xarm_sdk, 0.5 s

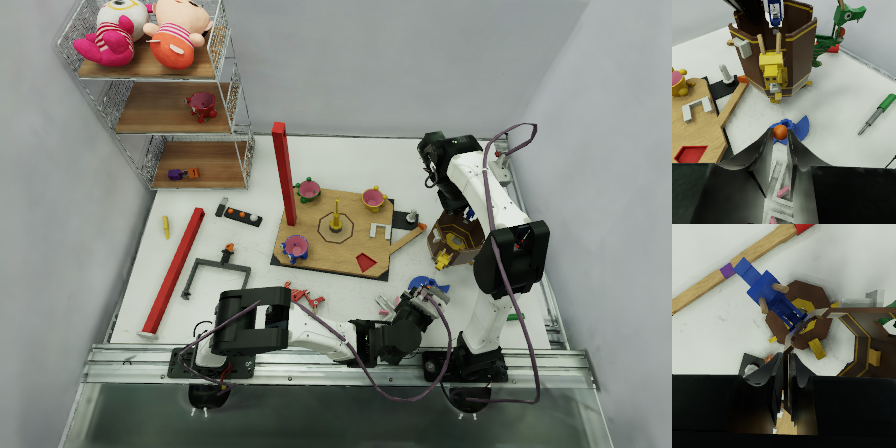R 356 -298 170, 12 -62 -78, -98 -18 -1, 4. L 139 -197 152, 80 -59 -7, -60 -80 -6, 15. Camera -160 31 953, 51 -2 -86, 1 -100 3
right.set_servo_cartesian([355.6, -297.7, 169.5, -179.4, -39.1, -79.9])
right.set_gripper_position(39)
left.set_servo_cartesian([139.3, -196.9, 151.5, -141.3, -84.7, -75.3])
left.set_gripper_position(147)

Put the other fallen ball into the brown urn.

right.set_gripper_position(0)
left.set_servo_cartesian([158.3, -204.3, 165.3, -140.4, -89.2, -74.1])
left.set_gripper_position(0)
